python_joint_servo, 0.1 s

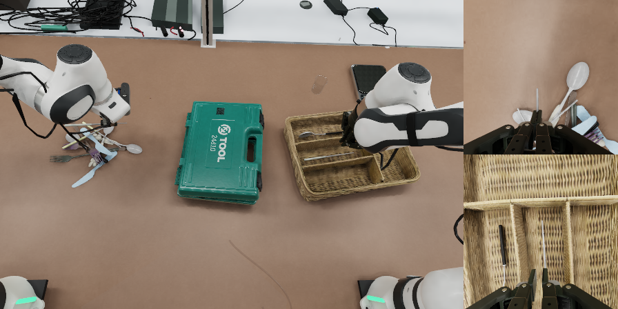R joints -4 3 14 -146 -2 153 95, 463 -410 101, 1 0 -100, -98 -18 -1, 13. L joints -6 20 -15 -132 15 154 49, 526 343 72, 1 1 -100, -98 -18 -1, 3. Camera -2 2 903, 45 -5 -89, 0 -100 6
right.servo_j([-0.068, 0.057, 0.248, -2.543, -0.041, 2.664, 1.651])
right.gripper.move(0.013)
left.servo_j([-0.104, 0.352, -0.262, -2.301, 0.267, 2.685, 0.852])
left.gripper.move(0.003)

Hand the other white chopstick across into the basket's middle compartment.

right.servo_j([-0.059, -0.143, 0.246, -2.572, 0.209, 2.551, 1.289])
left.servo_j([-0.013, 0.204, -0.360, -2.296, 0.019, 2.523, 0.926])
left.gripper.move(0.000)
